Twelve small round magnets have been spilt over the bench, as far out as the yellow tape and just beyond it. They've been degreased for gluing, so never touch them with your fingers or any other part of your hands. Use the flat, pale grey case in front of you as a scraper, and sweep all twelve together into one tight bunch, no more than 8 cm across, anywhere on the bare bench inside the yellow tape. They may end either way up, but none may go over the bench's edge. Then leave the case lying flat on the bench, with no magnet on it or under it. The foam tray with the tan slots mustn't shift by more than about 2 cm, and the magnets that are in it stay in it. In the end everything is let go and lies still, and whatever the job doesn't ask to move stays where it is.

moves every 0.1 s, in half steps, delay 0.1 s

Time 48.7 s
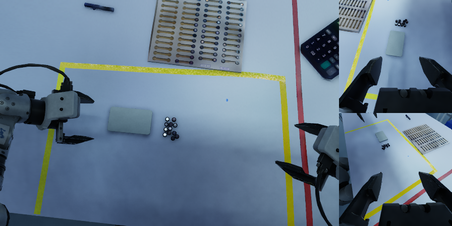C576 R554641267432561540552502585079e580585211 L455654282570571504507499400079e426610233

done
